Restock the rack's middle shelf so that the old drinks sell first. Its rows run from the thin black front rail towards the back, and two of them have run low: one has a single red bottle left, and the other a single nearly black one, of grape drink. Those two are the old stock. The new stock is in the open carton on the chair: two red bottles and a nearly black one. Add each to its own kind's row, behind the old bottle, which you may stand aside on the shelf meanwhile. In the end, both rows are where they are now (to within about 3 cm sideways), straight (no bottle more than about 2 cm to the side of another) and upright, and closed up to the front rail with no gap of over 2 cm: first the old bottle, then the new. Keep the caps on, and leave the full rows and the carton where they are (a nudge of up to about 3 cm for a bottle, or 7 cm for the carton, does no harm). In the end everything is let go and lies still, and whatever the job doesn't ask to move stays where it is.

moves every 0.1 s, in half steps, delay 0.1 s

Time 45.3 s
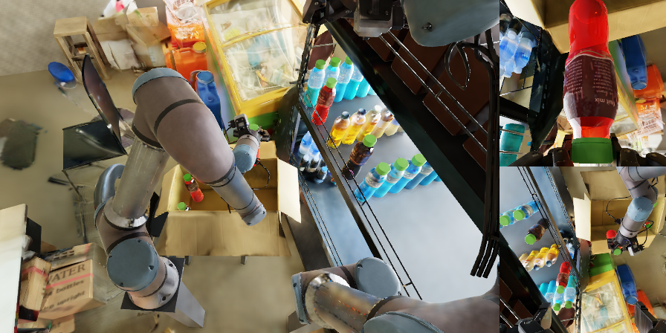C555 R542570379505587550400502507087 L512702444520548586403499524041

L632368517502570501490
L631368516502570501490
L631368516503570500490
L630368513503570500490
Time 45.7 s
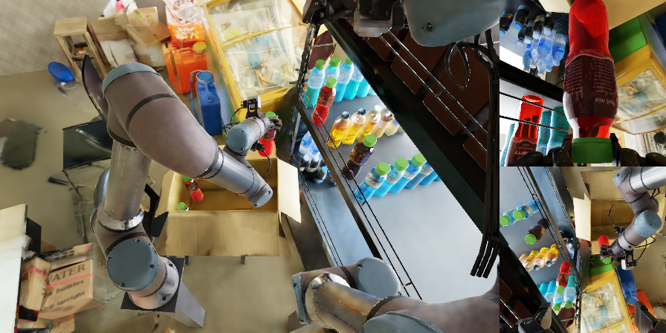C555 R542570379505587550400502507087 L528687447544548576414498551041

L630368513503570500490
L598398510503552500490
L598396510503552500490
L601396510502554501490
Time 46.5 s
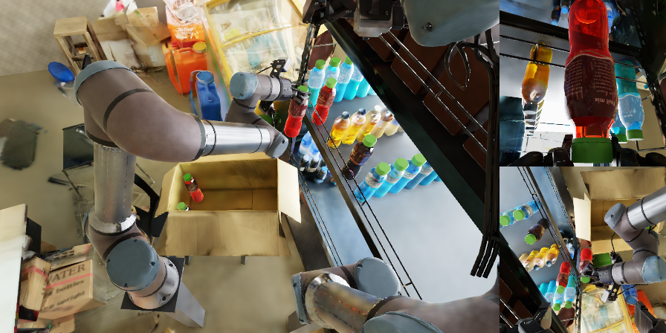C555 R542570379505587550400502507087 L556660450575547546449497586041

L576424507502542501490
L549450503502528501490
L528472502500516500490
L514488500500508500490
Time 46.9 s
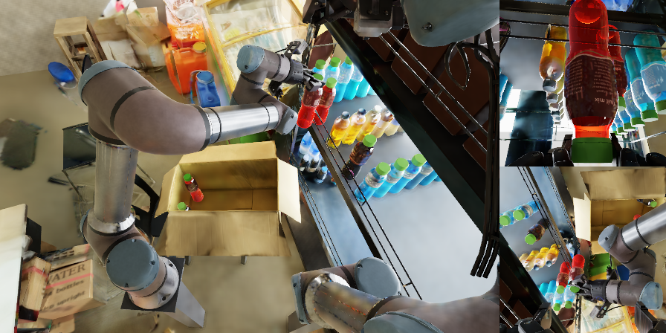C555 R542570379505587550400502507087 L565651451581548533464496593041

L507496500
hold
hold
hold
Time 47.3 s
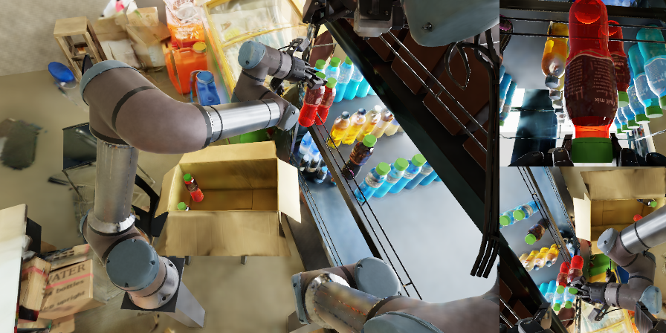C555 R542570379505587550400502507087 L565650451582548532466496594041

hold
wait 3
L509500504502502497490
L521500508502502494490
L534500511503504492490
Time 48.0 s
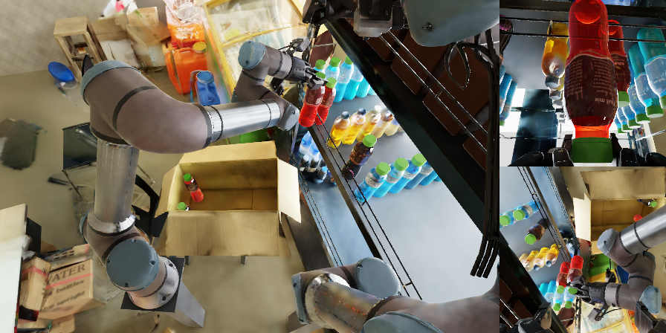C555 R542570379505587550400502507087 L566650451582547531466496594041

L542498513502504490490
L547498513504504488490
L541498512502504490490
L541498512504504491490
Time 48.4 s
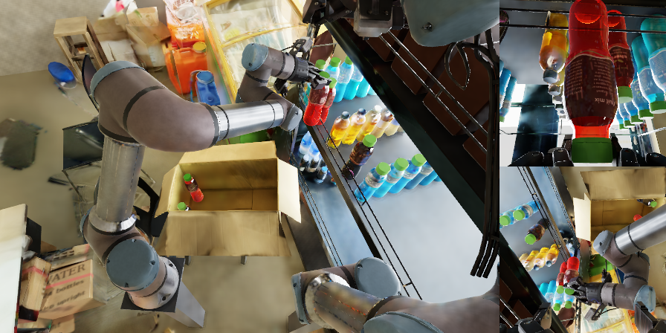C555 R542570379505587550400502507087 L570650452584544531467496594041

L541498512503504492490
L545498512503504492490
L548498512503504492490
L550498513503504492490
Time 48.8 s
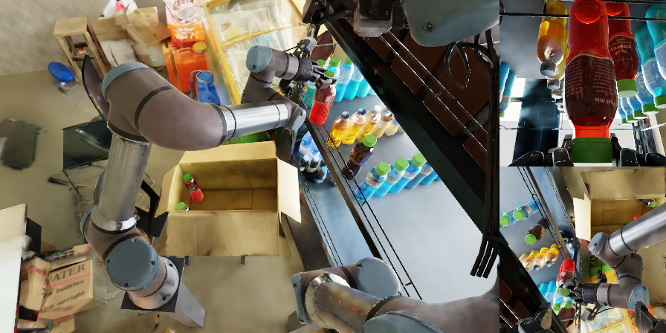C555 R542570379505587550400502507087 L576650454587540530469496595041

L542498510502504494490
L542498510501504496490
L542500510501504496490
L545502509
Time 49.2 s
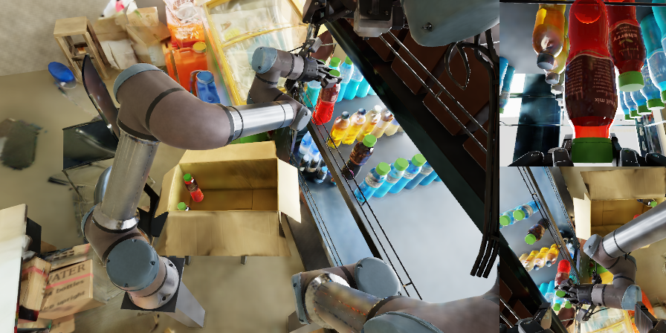C555 R542570379505587550400502507087 L581650456588538529470496595041

L546504511500504497490
L548506512
L540506509500504497490
L531516507
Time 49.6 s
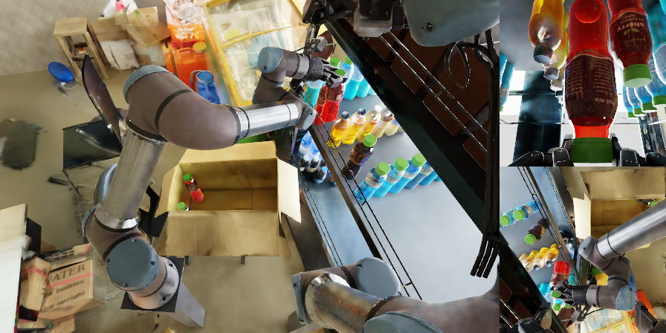C555 R542570379505587550400502507087 L586651457589537528471496596041

L525526506
L521534505
L518538505
L517542504499502502490
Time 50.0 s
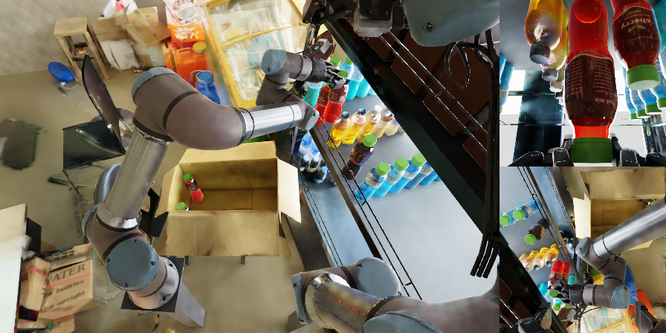C555 R542570379505587550400502507087 L589654458589536527472496596041

L513534502
L510536502
L510536502
L510540502
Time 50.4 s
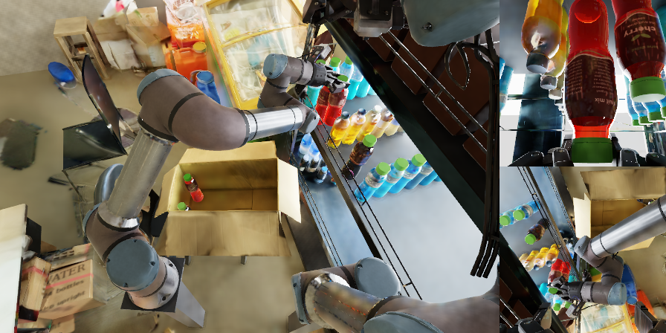C555 R542570379505587550400502507087 L590659459589537527472497596041

L510544502
L510546502500500503490
L509538501
L517534504
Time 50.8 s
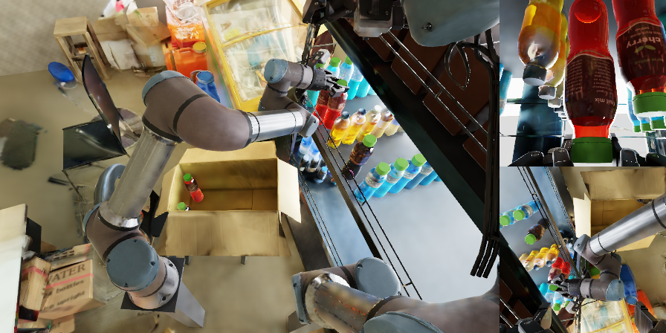C555 R542570379505587550400502507087 L591664459589537526473497596041

L521532508499500504490
L529530511
L534530511498500506490
L535530513498500506490
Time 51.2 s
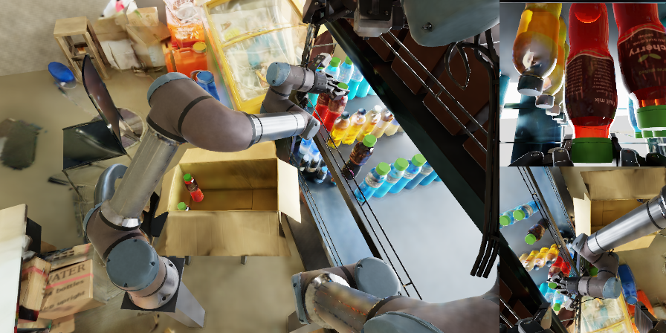C555 R542570379505587550400502507087 L594668460588539527473496596041

L528524510
L532518510498500506490
L535512513498500506490
L540508513498500506490
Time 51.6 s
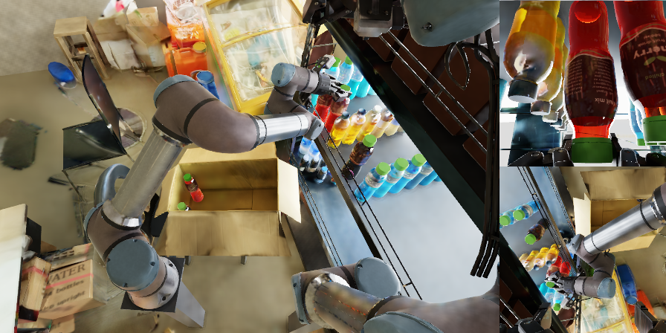C555 R542570379505587550400502507087 L597671461587541526473497596041

L543506516498500506490
L545506517498500506490
L538504515498500506490
L539504518498498506490
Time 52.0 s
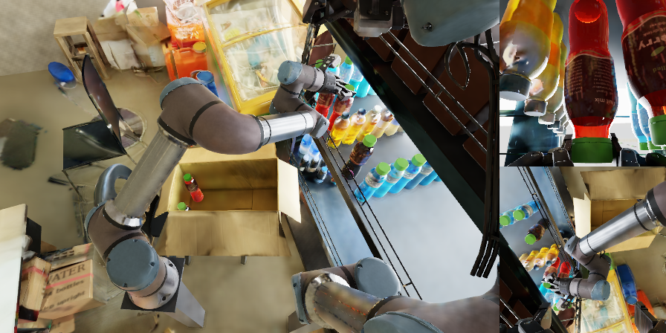C555 R542570379505587550400502507087 L602672463586543526472497596041

L538504519498496506490
L540504523499494504490
L540504526499492504490
L540504526499492504490
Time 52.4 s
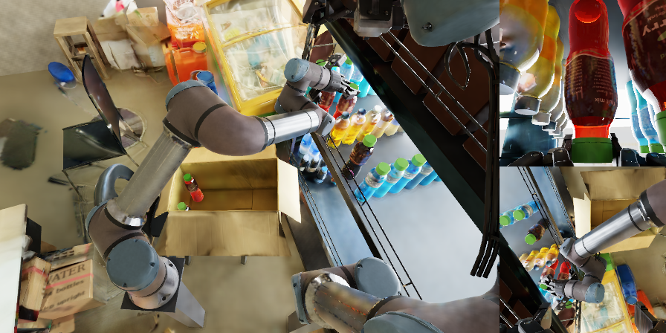C555 R542570379505587550400502507087 L606672466585545527471496596041

L534502521499494504490
L532502525498492503490
L532502527499490502490
L531502532499488502490
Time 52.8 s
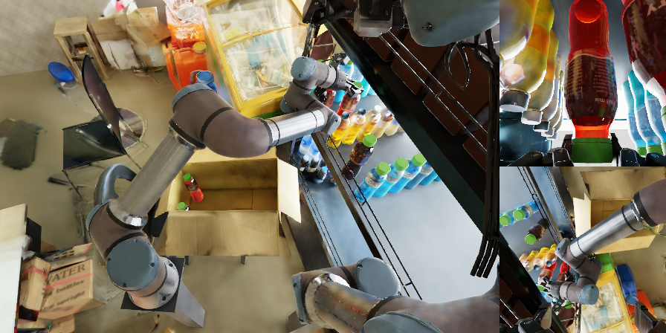C555 R542570379505587550400502507087 L610673469583547530468496595041

L535502534500488500490
L533502536500486500490
L528500530500488500490
L527500531500488500490
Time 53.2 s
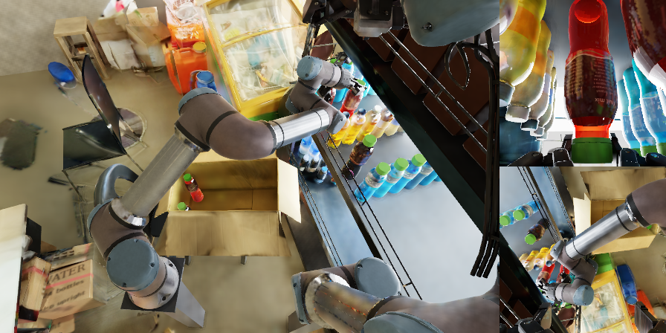C555 R542570379505587550400502507087 L614673473582547534463496593041

L527500531500486500490
L529500535500486500490
L531500536500484500490
L530502538500484500490
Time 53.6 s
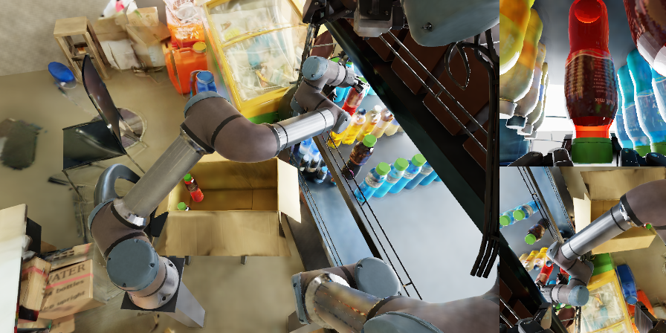C555 R542570379505587550400502507087 L617673477579547539457496590041

L526502533500486500490
L526502533498486499490
L526500533498486499490
L527500534498486499490
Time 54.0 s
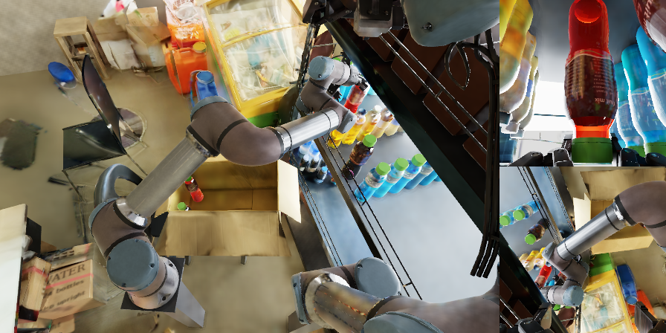C555 R542570379505587550400502507087 L621673482577547544452496588041

L528500537500484500490
L530500538500484500490
L524500532500486500490
L518504523500490500490
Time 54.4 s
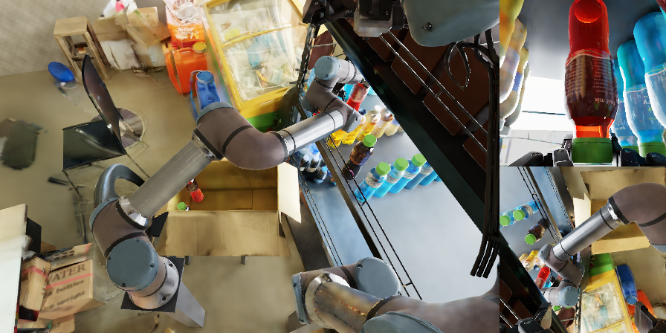C555 R542570379505587550400502507087 L623674486574546548447496585041

L511508512
L508510506
L503512502
L503508500500500500520
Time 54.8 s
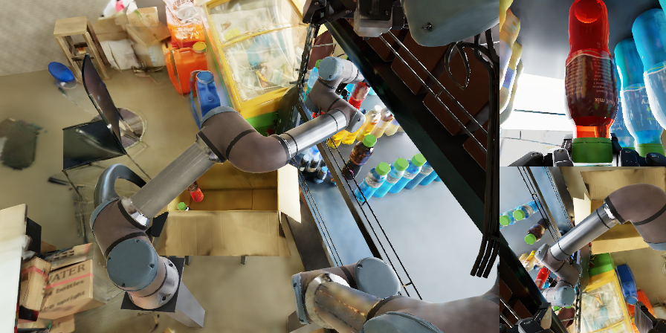C555 R542570379505587550400502507087 L625674488573546551444496583041

L503506500500500500520
L503504500500500500520
L503504500500500500520
L501504498499500502519
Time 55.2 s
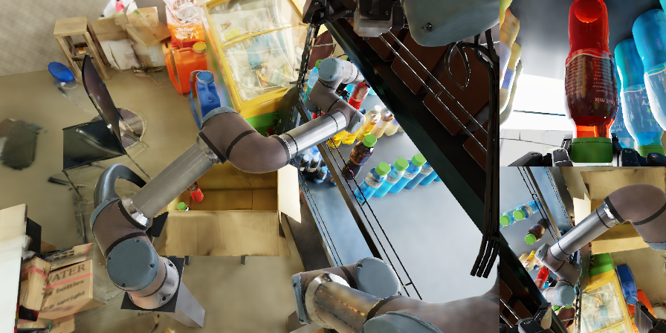C555 R542570379505587550400502507087 L625675488573546551444496583057

hold
hold
hold
hold
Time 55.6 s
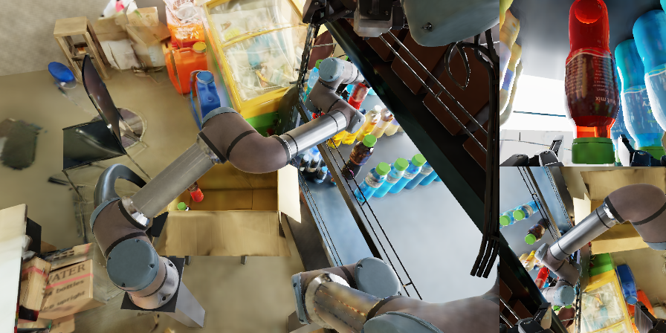C555 R542570379505587550400502507087 L625675488572547551444496583061

hold
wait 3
L492494494
L482490487502500497500
L471488482
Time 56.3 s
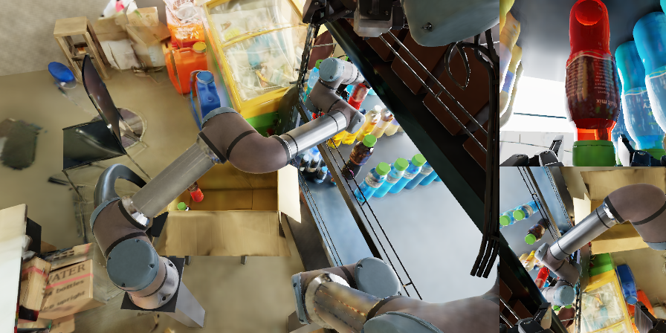C555 R542570379505587550400502507087 L625676488572547551444496583061

L465484477
L466486479
L465486477502500497500
L465486477
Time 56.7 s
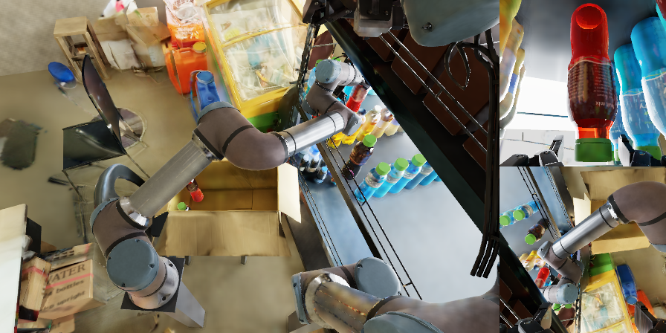C555 R542570379505587550400502507087 L621674485573546551444496583061

L461486475502500497500
L460486474
L460484474502500497500
L460484474503500495500
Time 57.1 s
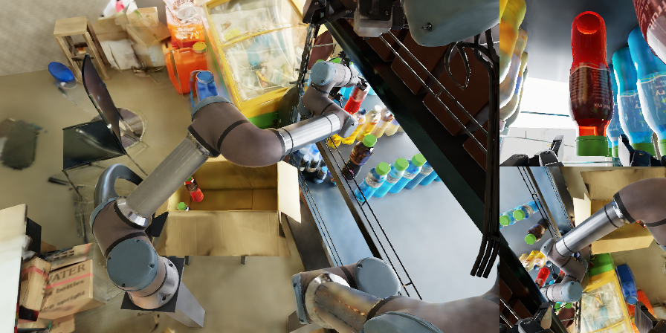C555 R542570379505587550400502507087 L617673482573545551444496583061

L460482474505500493500
L460482474505500493500
L460480474505500493500
L460480474505500493500
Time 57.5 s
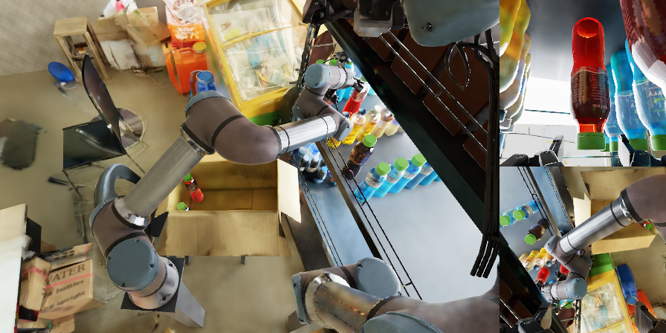C555 R542570379505587550400502507087 L612671479574542552444496583061

L466482479503500495500
L452468471509496487500
L437452461515492479500
L423436453521490471500
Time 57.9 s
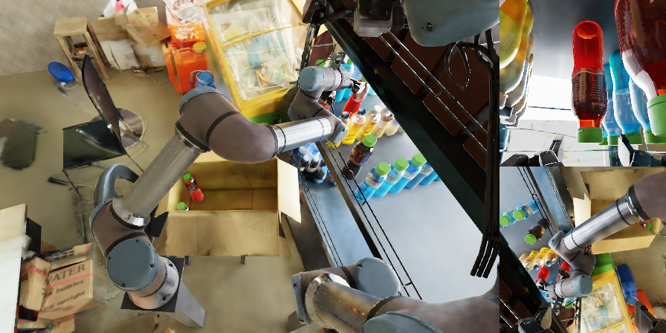C555 R542570379505587550400502507087 L608669476575539553444496582061

L414424445525488464500
L403416439527484465500
L394410435527482465500
L380404430519474477500
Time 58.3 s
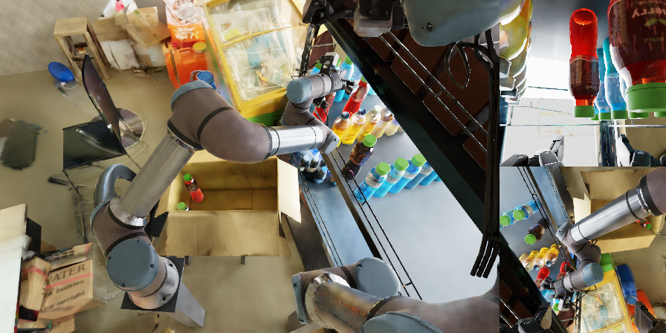C555 R542570379505587550400502507087 L598661470576524560439496579061

L365398427512468484500
L393420444506474492500
L385420441501470496500
L378418441497468500500
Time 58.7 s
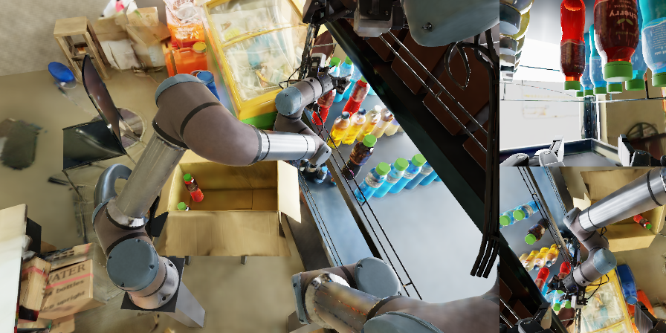C555 R542570379505587550400502507087 L584650462570514570430496571061

L374414439496466502500
L370412438496464502500
L401434453496472502500
L433456467499482502500
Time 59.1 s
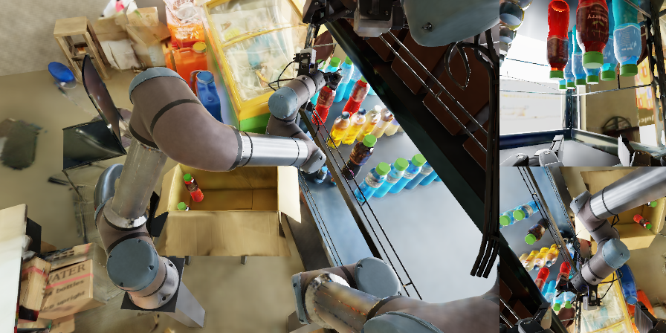C555 R542570379505587550400502507087 L568639454559515580420497560061

L462476481499490502500
L480488491
L491494496
L495498497
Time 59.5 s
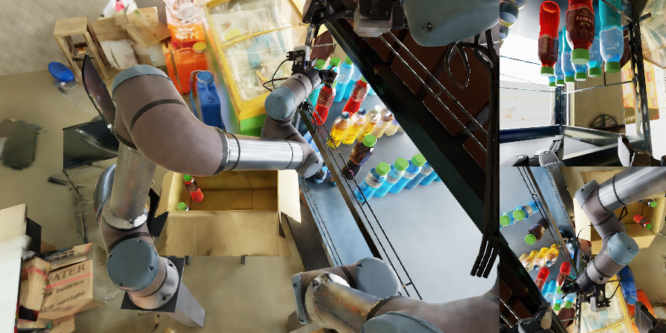C555 R542570379505587550400502507087 L564636452555516582417497556061

hold
hold
hold
hold
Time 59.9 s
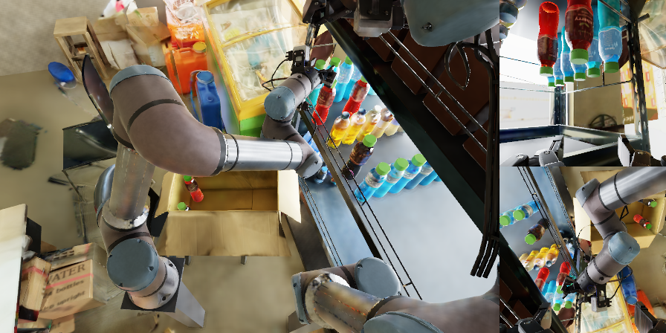C555 R542570379505587550400502507087 L563636452555516582417497556061

hold
L499508504498498499500
L493532517494494498500
L481570533487488498500
L465620553477480498500
L442670572467472499500
L419720587458464497500
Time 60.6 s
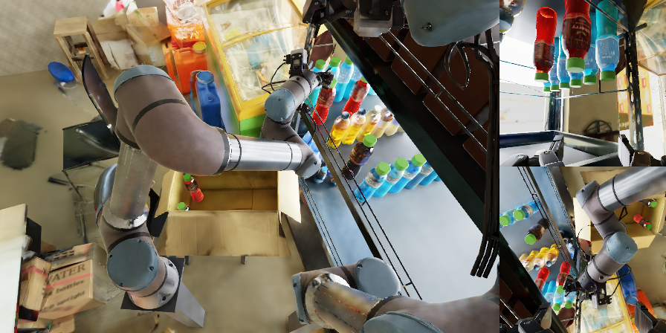C555 R542570379505587550400502507087 L561642455552520583415500553061

L428684571465470497500
L407716576461462497500
L380746580456452496500
L399704563465460497500
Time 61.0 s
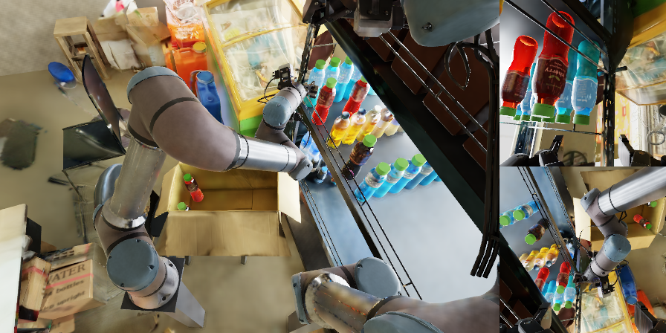C555 R542570379505587550400502507087 L552666464540533586409509540061

L366740565461450497500
L397680545471462499500
L360722546467450499500
L391670533474462499500
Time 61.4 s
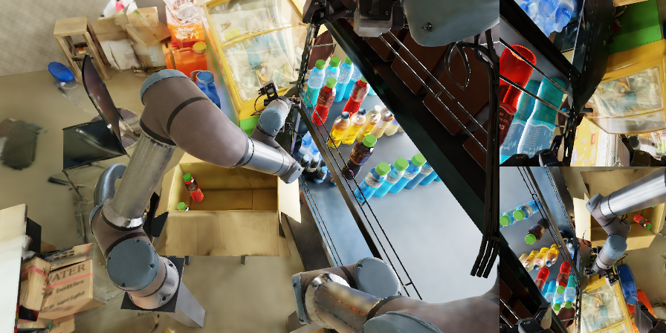C555 R542570379505587550400502507087 L539692472525546586403515520061

L348716532470448498500
L380668521477460498500
L335714516472446498500
L369664508480458498500
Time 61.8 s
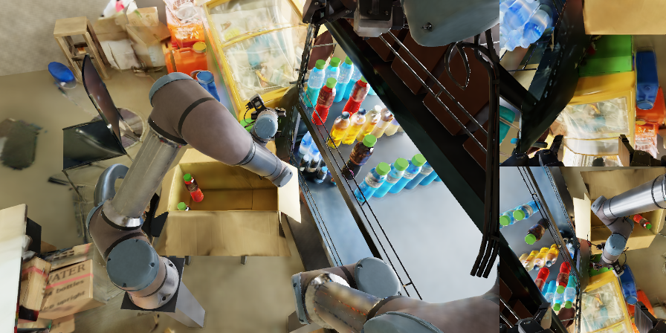C555 R542570379505587550400502507087 L521718476508556582402517497061

L324708501476444500500
L362660498483456500500
L318698484480444501500
L358650486486456502500
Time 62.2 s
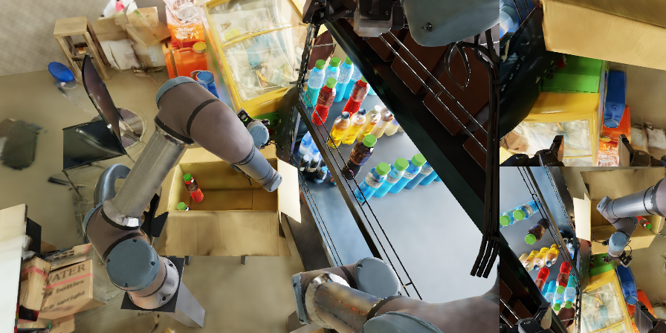C555 R542570379505587550400502507087 L503739477492563577405517476061

L317684469483444503500
L282704452484434506500
L319668455487446505500
L294680438488440506500
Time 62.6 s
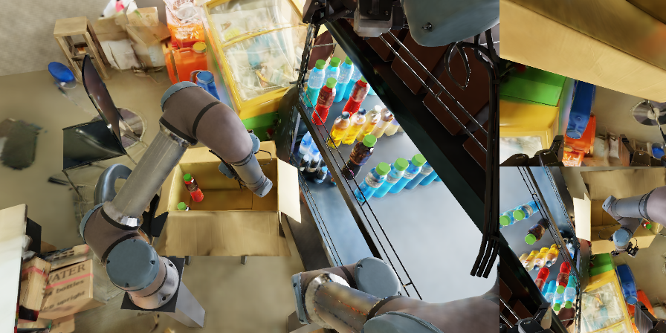C555 R542570379505587550400502507087 L484758474476568570411514456061

L349630450491456506500
L326640434493450507500
L311644421494446508500
L346616433495456507500
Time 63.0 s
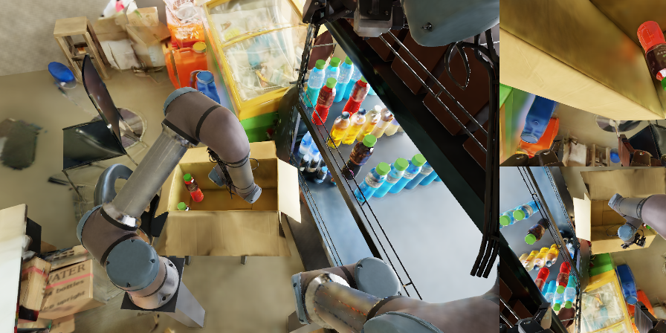C555 R542570379505587550400502507087 L463777467460570560423510437061

L339616423496456509500
L345608418498458510500
L351602417498458510500
L367588421498464510500
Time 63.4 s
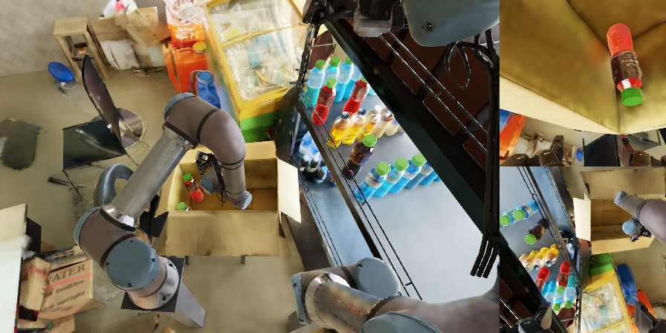C555 R542570379505587550400502507087 L443791458447569550436507423061

L397566437499472509500
L432544457498482506500
L460526474499490504500
L478514487
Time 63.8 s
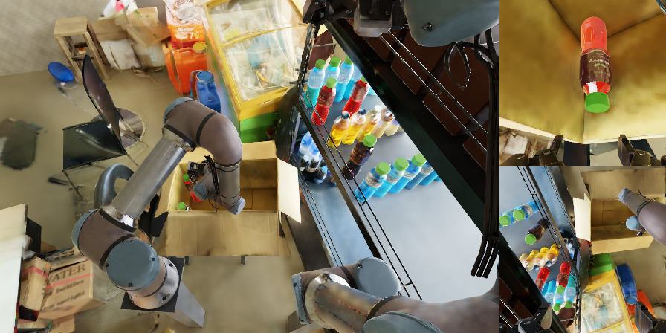C555 R542570379505587550400502507087 L430800450439567542447504416061

L487508494
L492506494
L495504497
L497504498
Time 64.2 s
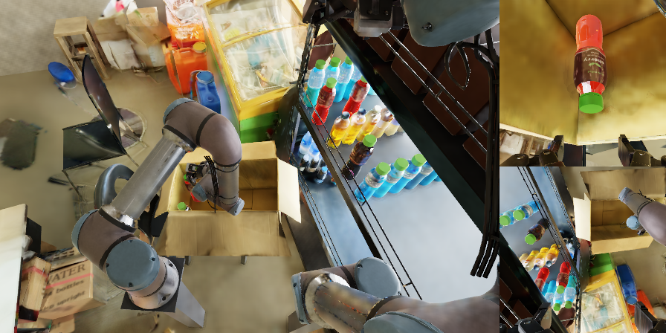C555 R542570379505587550400502507087 L429800450438567541447504415061

hold
hold
hold
hold
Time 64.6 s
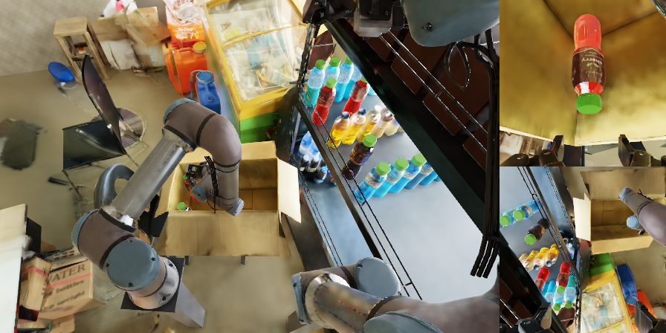C555 R542570379505587550400502507087 L428801449438567541447503415061

hold
L498510503
L493520507
L489532509
L486538510
L485542511
L486540510
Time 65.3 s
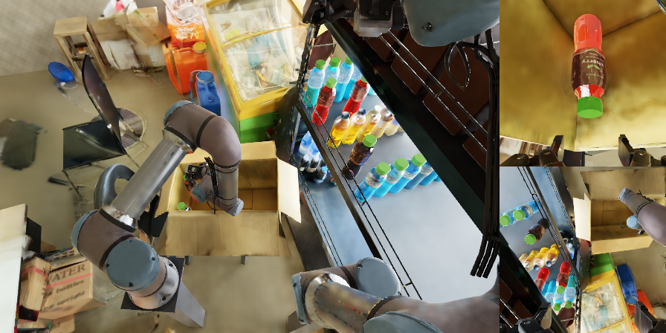C555 R542570379505587550400502507087 L427804450438567541447503415061

L485540511
L485540511
L482542512
L482542512501500498500
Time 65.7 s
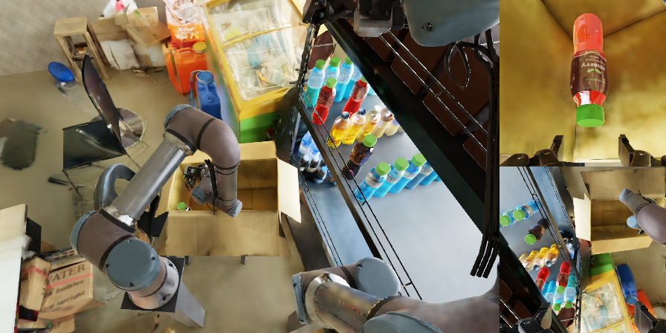C555 R542570379505587550400502507087 L425809452438567541447503415061

L482544512
L485540511
L484540513
L481540513
